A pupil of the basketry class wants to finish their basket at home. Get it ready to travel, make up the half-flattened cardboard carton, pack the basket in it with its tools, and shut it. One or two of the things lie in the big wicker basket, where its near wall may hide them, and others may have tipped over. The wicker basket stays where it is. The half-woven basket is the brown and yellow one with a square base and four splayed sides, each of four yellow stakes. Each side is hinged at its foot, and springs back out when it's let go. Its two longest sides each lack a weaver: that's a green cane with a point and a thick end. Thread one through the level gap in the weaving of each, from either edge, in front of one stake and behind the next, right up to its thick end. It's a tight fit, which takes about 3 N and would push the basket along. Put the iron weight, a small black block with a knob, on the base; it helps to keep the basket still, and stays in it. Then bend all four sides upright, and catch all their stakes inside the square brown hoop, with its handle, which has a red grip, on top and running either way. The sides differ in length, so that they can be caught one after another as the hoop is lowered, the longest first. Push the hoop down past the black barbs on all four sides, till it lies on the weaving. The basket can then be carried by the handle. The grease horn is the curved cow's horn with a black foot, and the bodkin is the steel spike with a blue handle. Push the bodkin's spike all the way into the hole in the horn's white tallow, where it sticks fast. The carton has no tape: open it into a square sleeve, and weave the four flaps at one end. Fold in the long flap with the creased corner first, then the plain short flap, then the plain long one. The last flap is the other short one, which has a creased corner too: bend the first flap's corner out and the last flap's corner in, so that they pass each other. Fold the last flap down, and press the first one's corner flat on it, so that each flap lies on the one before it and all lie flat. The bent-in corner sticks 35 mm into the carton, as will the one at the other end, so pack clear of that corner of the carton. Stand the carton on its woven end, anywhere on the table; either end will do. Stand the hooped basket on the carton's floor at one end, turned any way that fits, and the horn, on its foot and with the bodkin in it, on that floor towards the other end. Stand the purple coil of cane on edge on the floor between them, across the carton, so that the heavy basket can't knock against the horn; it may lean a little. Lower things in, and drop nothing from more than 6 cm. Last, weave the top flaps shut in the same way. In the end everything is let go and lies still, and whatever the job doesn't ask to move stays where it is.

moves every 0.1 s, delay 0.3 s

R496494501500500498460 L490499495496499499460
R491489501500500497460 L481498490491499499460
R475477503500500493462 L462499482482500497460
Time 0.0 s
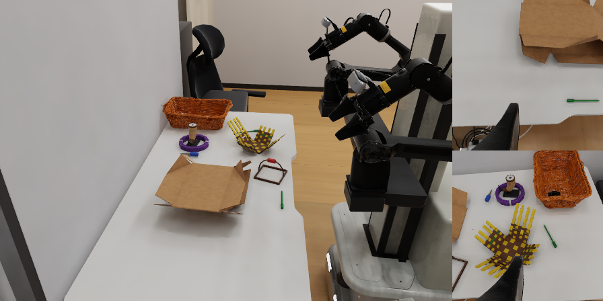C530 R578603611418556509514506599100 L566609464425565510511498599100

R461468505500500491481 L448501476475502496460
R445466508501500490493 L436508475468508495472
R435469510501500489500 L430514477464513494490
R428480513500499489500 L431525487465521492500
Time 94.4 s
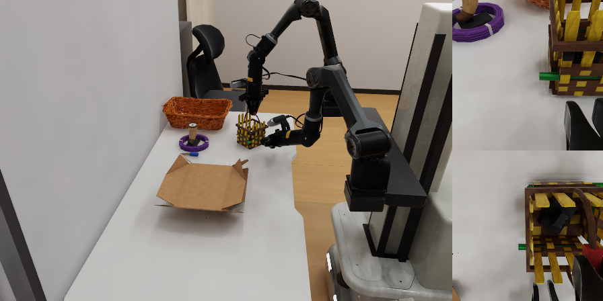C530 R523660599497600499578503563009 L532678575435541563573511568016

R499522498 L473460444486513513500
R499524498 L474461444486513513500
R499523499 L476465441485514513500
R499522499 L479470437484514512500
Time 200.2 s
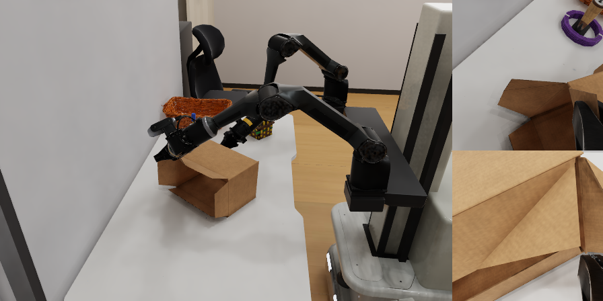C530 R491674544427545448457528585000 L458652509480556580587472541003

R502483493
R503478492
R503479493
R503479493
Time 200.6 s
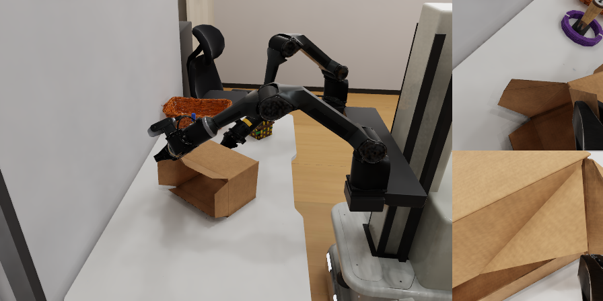C530 R491672544427545448457528586000 L458652509480556580587472541003

R501482493
R500486493
R502490498
R506491503
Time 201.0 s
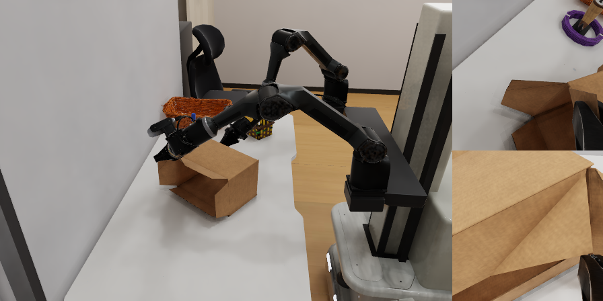C530 R492669543428547449458528586000 L458652509480556580587472542003

R509494516
R510497527
R496502533
R481504533
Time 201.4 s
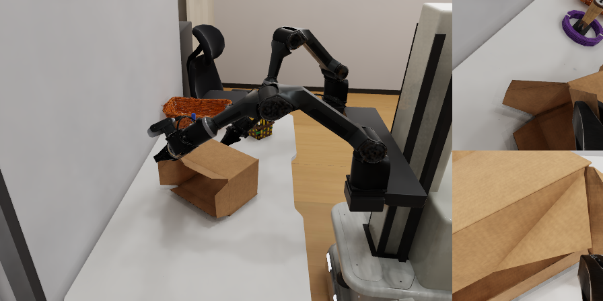C530 R494668545428547449458528586000 L458652508480556580587472542003

R472507530
R470510528
R476508521
R482507515
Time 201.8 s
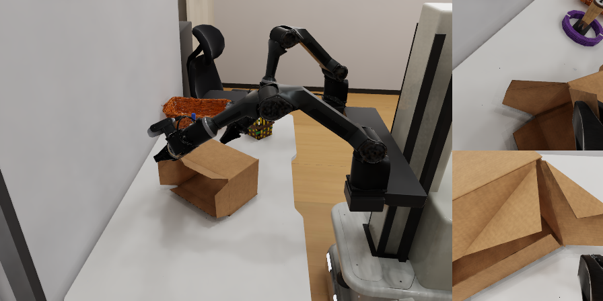C530 R491670557427546449457527586000 L458652508480556580587472542003

R490505507
R495503502
R497502500
R497501500
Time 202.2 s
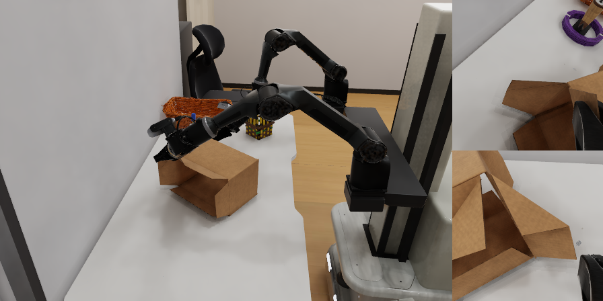C530 R485672563427545448457528586000 L458652508480556580587472542003

R497501500
R498501500
hold
hold
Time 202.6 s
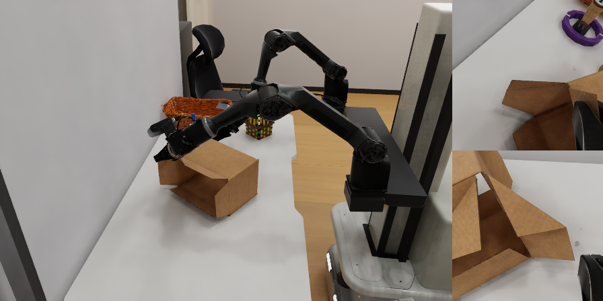C530 R485673563427545448457528586000 L458652509480556580587472542003

hold
hold
hold
R493501499
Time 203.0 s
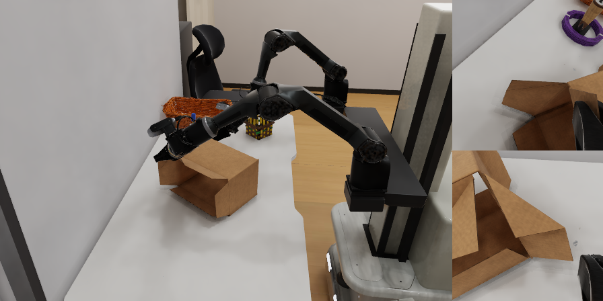C530 R484673563427546449457528586000 L458652509480556580587472541003

R485503499
R473505495
R464508492
R468507491
R476506491
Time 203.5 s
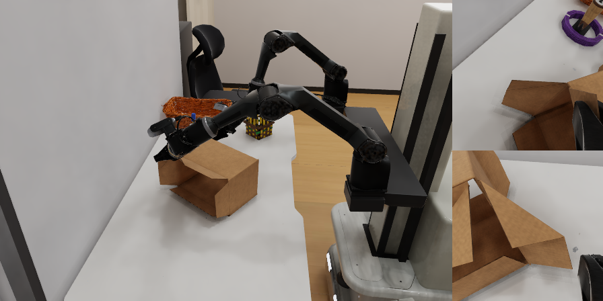C530 R479673562427545448456527586000 L458652509480556580587472541003

R493505489
R506504487
R517503485
R522502485
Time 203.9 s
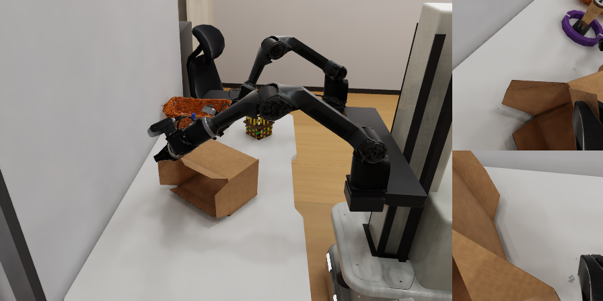C530 R470675560427545449458528586000 L458652509480556580587472541003

R522498487
R519492488
R516490486499500504500
R515490484499499504500
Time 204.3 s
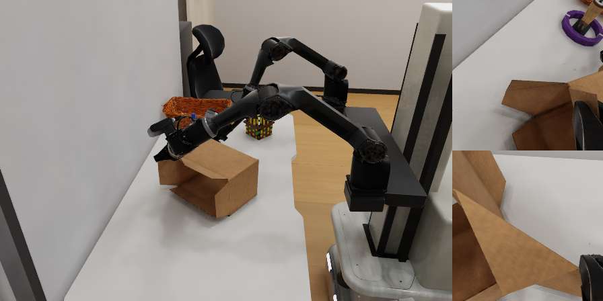C530 R476679557429549450458528587000 L458652509480556580587472541003

R513490483499498504500
R511489483499498504500
R506488487499499504500
R503488490498499504500
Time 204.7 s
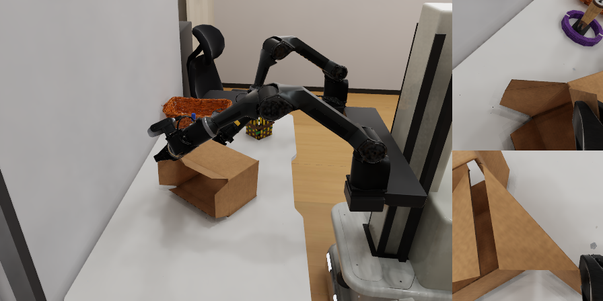C530 R482679555428549451460528587000 L458652509480556580587472541003

R500489493498499503500
R500490495499499503500
R500491495499499503500
R500491495
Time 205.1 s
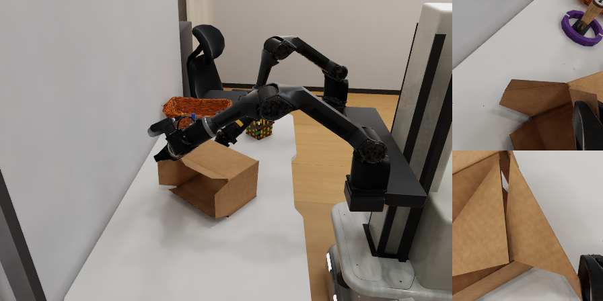C530 R483679553428548450458527587000 L458652509480556580587472541003

R500493496
R500495497
R500497499
hold
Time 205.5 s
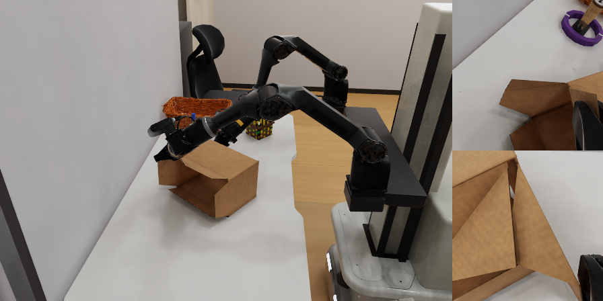C530 R483677552428547449457527586000 L458652509480556580587472541003

hold
hold
hold
R504506498
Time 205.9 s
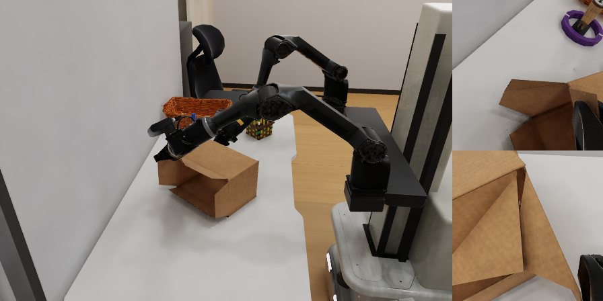C530 R483676551427546449457527586000 L458652509480556580587472541003

R508511496
R513516490504500500500
R516522486509499501500
R517523482515499501500
R516523480520498502500
R511521478519499501500
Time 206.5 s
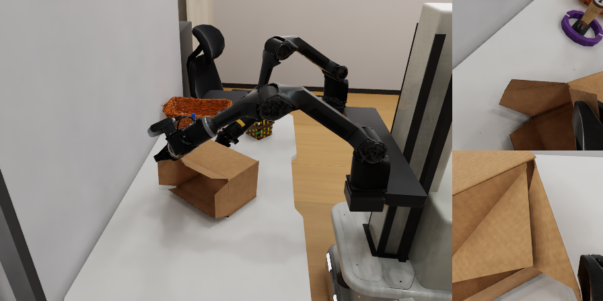C530 R485678549426546451456523587000 L458652509480556580587472541003

R507520477516499500500
R501517477510499499500
R498514475506498498500
R497511476503498498500
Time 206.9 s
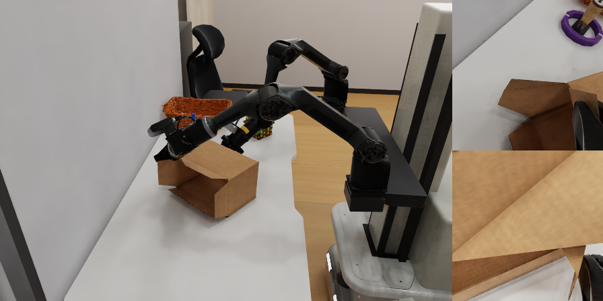C530 R488682542424551460456505590000 L458652509480556580587472541003

R497509478502497498500 L501500502
R500508484501497498500 L501500502
R502507488501497498500 L501500502
R503506490 L502500504
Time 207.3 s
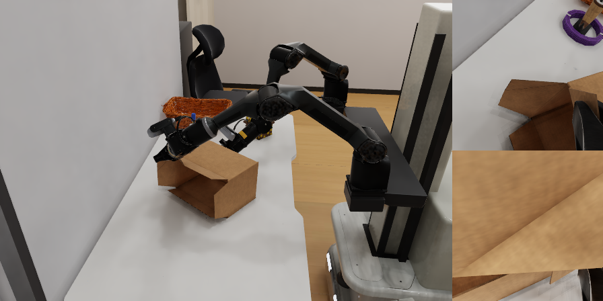C530 R485684537424552462457501590000 L457652508479556580587473542003

R503505490 L503500504
R508502492 L502500503
R514499494501497499500 L502500503
R529491499501497499500 L502500503
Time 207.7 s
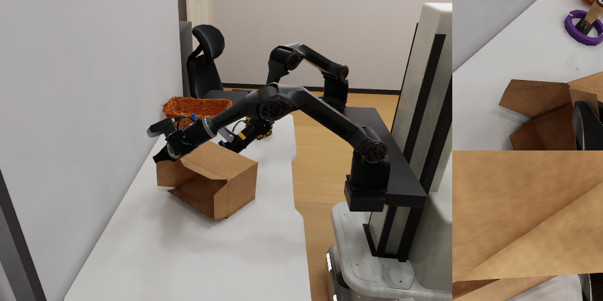C530 R485685536424553462456501590000 L457652508479557580587473542003

R539482505500497500500 L502500502
R540468513
R538459518499499501500 L499500495
R520452516498499501500 L499500494
R502448514498499500500 L499500494
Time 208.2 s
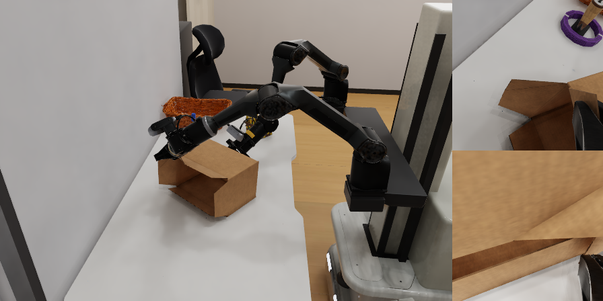C530 R498681536427555460452500588000 L458652510480556580587473541003

R482459506 L499500496
R471474503500499499500 L499500497
R472488503 L499500497
R476494503 L499500498
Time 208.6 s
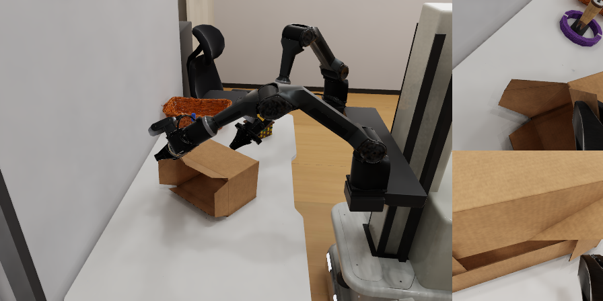C530 R501663538427552456449500586000 L458652510481556580587472541003

R485497504
R492500505
R496502506
R497502506
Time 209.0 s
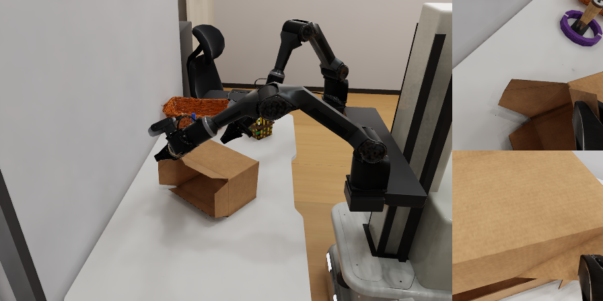C530 R493659537427552456448500585000 L458652509480556580587472541003

R497502506
R496502506
R497502505
R498501504
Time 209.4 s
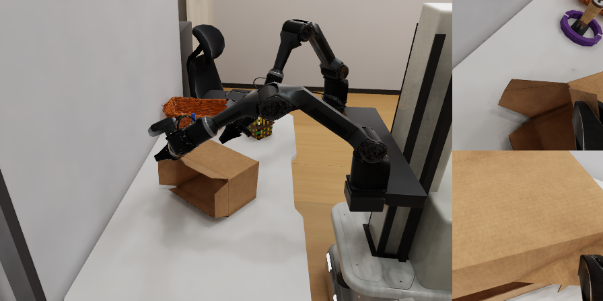C530 R493660537428553456448500585000 L458652509480556580587472541003

R500501502
hold
hold
hold
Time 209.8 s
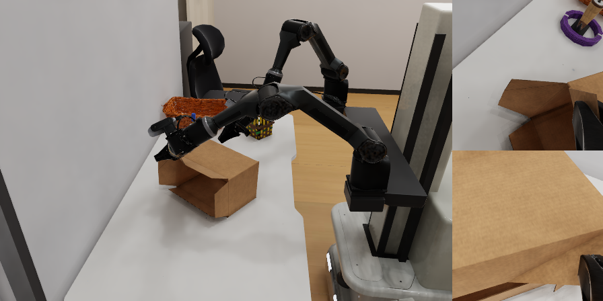C530 R492660538428554456449501586000 L458652509480556580587472541003

R498507503
R496513505
R494518507
R493519506
R491518503
R490517501
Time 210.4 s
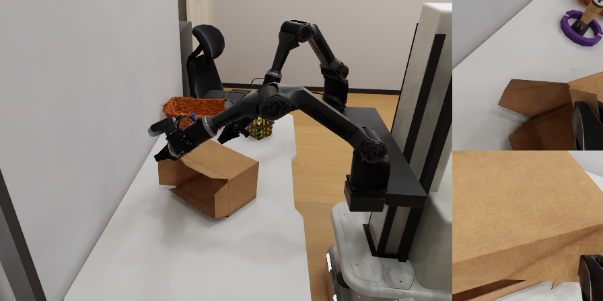C530 R492663540428555457449501586000 L458652509480556580587472541003

R486516496
R483516492
R484512490
R486509489
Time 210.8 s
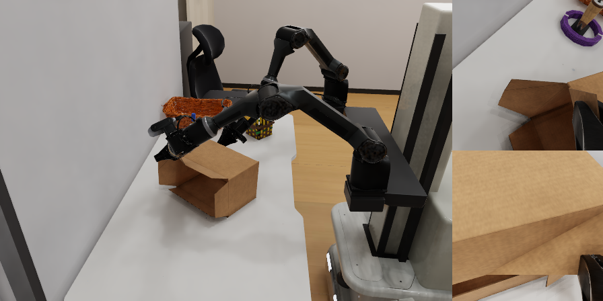C530 R489670540428555457449501586000 L458652509480556580587472541003

R492506493 L502500503
R497504496 L504500505
R499503497 L504500505
R499502497 L503500504
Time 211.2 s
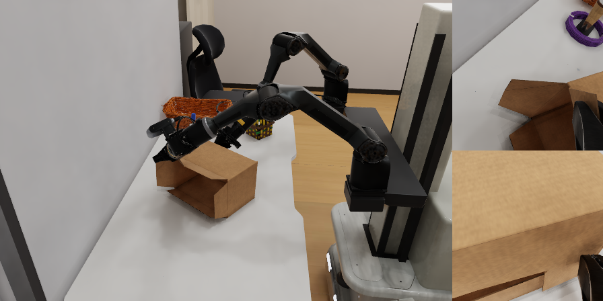C530 R484672538428554456449501586000 L457652507478557580586473543003

R502498505501500499500 L503500504
R505495513502499498500 L503500504
R512487533504497495500 L503500504
R516479550505496493500
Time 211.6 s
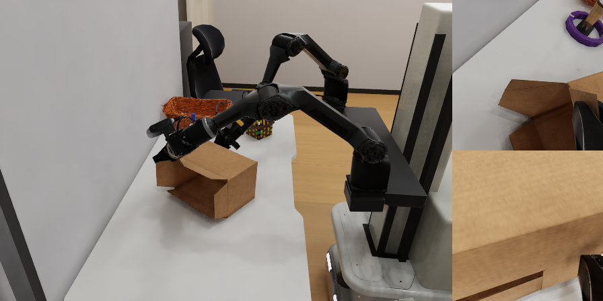C530 R484673538428554457449501586000 L457652507478557580586473543003

R519474562508497492500 L498500495
R521473566510499492500 L497500494
R510469558519503488500 L497500494
R497466549526506483500 L497500495
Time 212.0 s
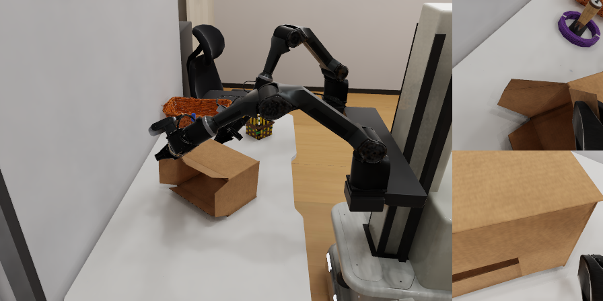C530 R488667551433561457446500584000 L459652510481556581587472540003

R491475540523506486500 L498500496
R493484529513503489500 L498500496
R497491514503496492500 L498500497
R494487500494492494500 L498500499
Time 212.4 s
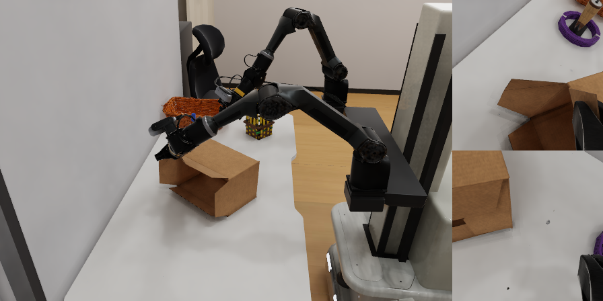C530 R487656569441577477450487586000 L459652510481556581587472540003

R481472502488485492500
R476467503487485495500
R479469504489487498500
R491487502494493499500
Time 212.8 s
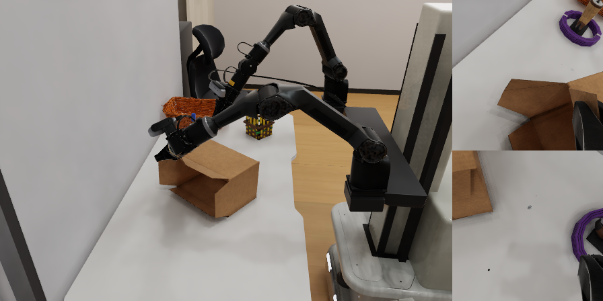C530 R485652573449582475445491583000 L458652509481556580587472541003

R499499499498496498500
R503504498
R503504498
R502503499
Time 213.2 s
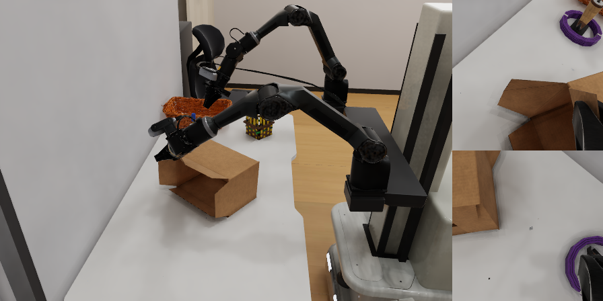C530 R479643574453580462437499577000 L458652509481556580587472541003

R502503499
R502503499
hold
hold
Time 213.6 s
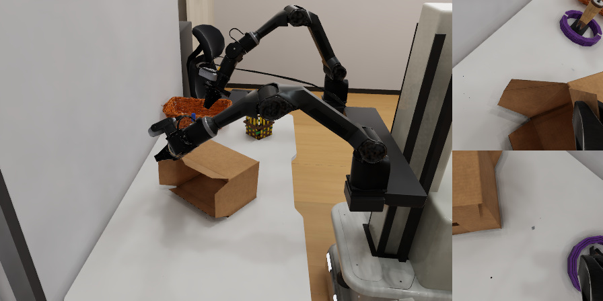C530 R479644574454580462436500577000 L458652509481556580587472541003

hold
L503495504497500502498
L508490508494500505498
L515483515490500509497
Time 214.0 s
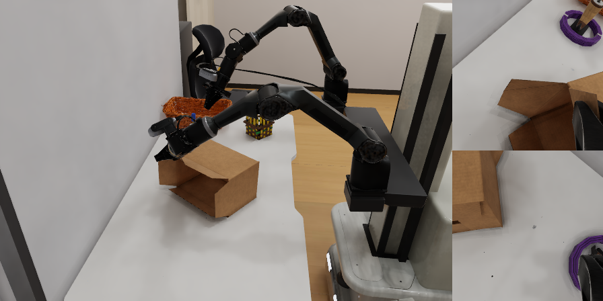C530 R479644574454580462436500577000 L458652509481556580587472541003

L521476523487501512498
L525475528486502514498
L526477529485502514498
L527480529485502514498
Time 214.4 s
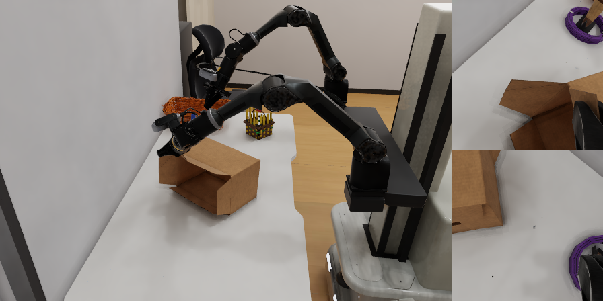C530 R479644574454580461436500577000 L461648512474562574587482545003

L528483529485501514498
L529486529485501514498
L529488530485501514497
L530492530485501514498
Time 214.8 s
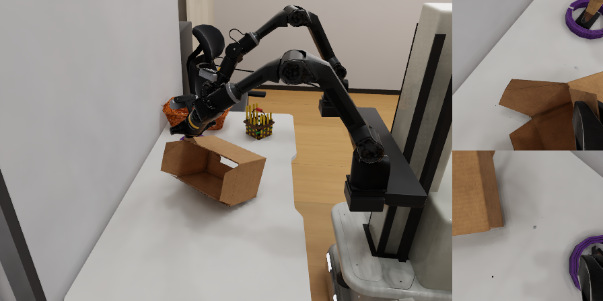C530 R479644574454580461436500577000 L469641521464569563589505545003

L531496531485500513498
L524499524489499510498
L518501517493499507497
L514504512495500504498
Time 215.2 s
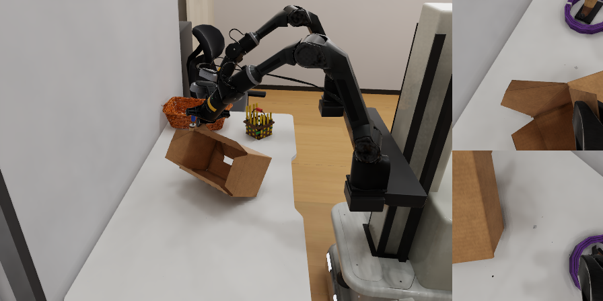C530 R480644574454580461436500577000 L478637531453572551587528540003

L513504511496500503498
L514505512497500502498
L516505513497500502498
L517507514496501502498
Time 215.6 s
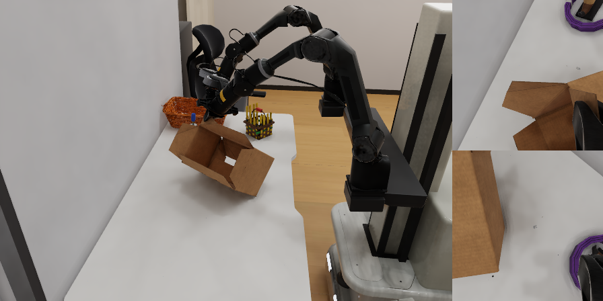C530 R480644574454580461436500577000 L482637536447571546584539537003

L517508513495500501498
L516509512494500501498
L516510510494499502498
L516511508493499503498
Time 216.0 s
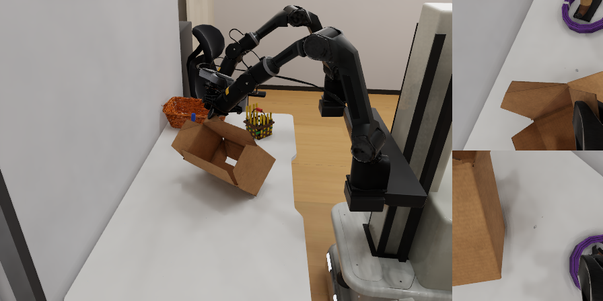C530 R480644574454580461436500577000 L485637540444571543583544535003

L515511507493498503498
L520513513490498506498
L525515519487498509498
L529518523484498512498
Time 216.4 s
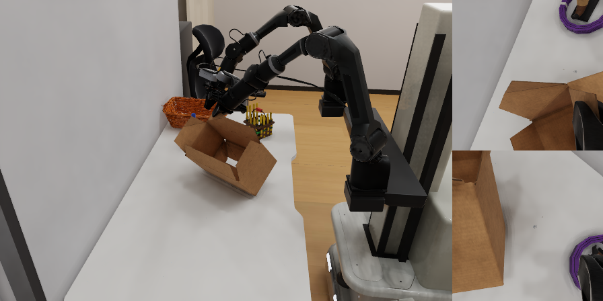C530 R480644574454580461436500577000 L489637544440570539580551532003

L528519523483498513498
L526520521483497514498
L524521519483496514498
L522523517483496515498
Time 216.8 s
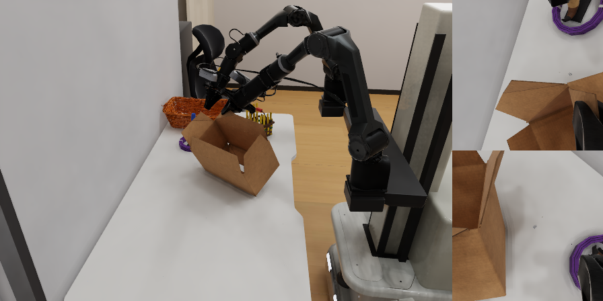C530 R480644574454580461436500577000 L498640553432567531574564523003

L521523516483496515498
L520524515485497514498
L520523516487497512498
L517517514492498509498
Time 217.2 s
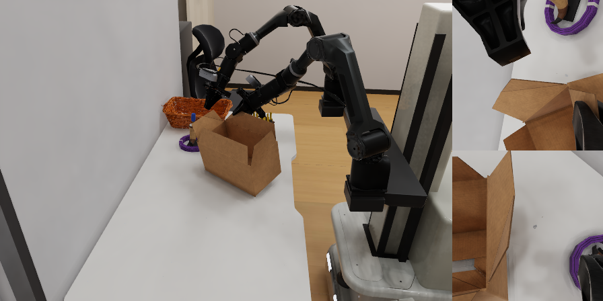C530 R480644574454580461436500577000 L507647562423560520563577512003

L514513512495498506498
L508507506498498503497
L505506502
L503505499
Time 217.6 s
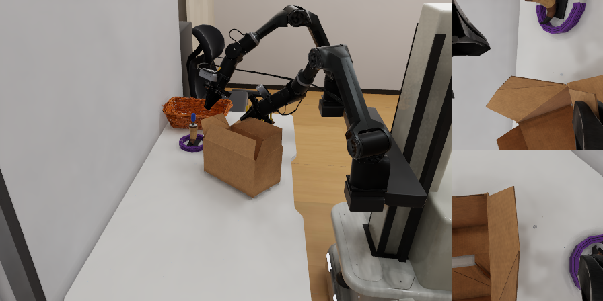C530 R480644574454580461436500577000 L513654568416553513554584504003

L503505498
L502505498
L502505498
L502505498
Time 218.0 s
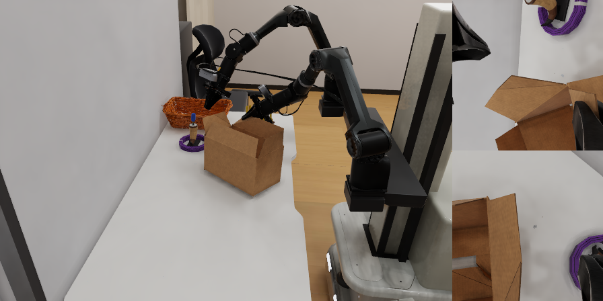C530 R480644574454580461436500577000 L514654569416552513553585504003

L502505499
L502504498
L501504498
L501504498
L501504498
L500503498
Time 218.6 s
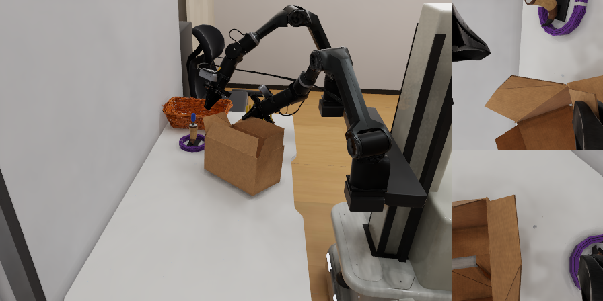C530 R480644574454580461436500577000 L514654569415552513553585504003

L500503498
L500503499
L500503499
L500502499
L500502499
L500502499
L500502499
L500502499
L500502499
hold
L500502499
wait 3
R503495495
R506491491500500499500
R515482477502500498500
R523473465503500497500
R532478449504499496500
R538487440504499495500
R541496438504500495500
R541500440504500495500
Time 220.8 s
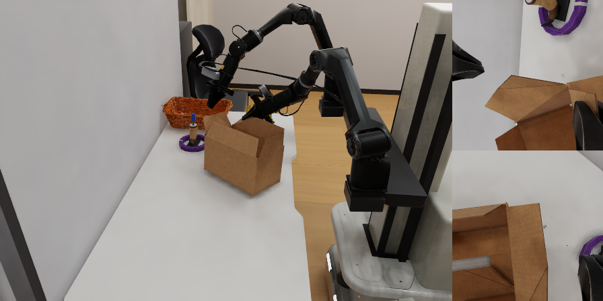C530 R486639565457583464437501577000 L514654569415552513553585504003

R536507449504500495500
R530512458504500496500
R524519466504501497500
R520523471503501497500
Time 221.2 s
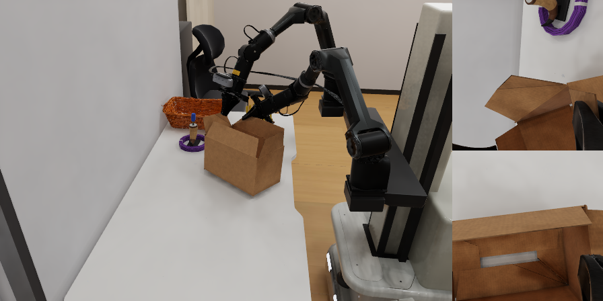C530 R499640544464587467436502577000 L514654569415552513553585504003

R515519477
R510513480501500500500
R499504481
R491498480
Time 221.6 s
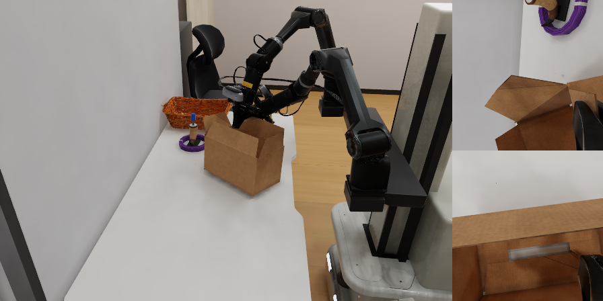C530 R508648535469591472437503578000 L514654569415552513553585504003

R483490477
R481487476
R485489480
R489491484
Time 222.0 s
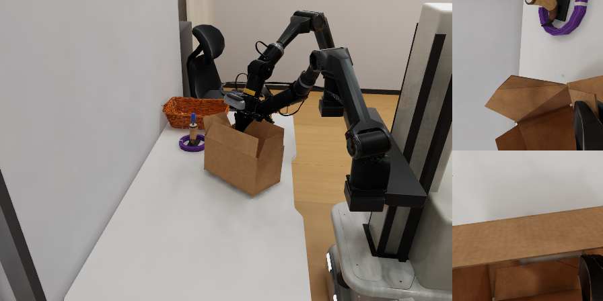C530 R506649529469591472437502577000 L514654569415552513553585504003

R487494482
R482496478 L502500501
R482497477499499503500 L503500502
R484498480499499503500 L503500502
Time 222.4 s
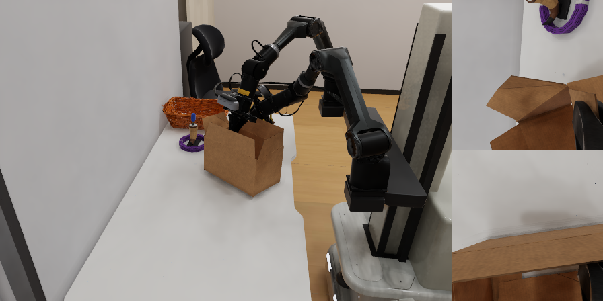C530 R502648525470591473437502578000 L513654568415551512552585504003

R490497486499499503500 L504500503
R494496490 L503500503
R503494493497498501500 L503500502
R511493493496496500500 L503500502
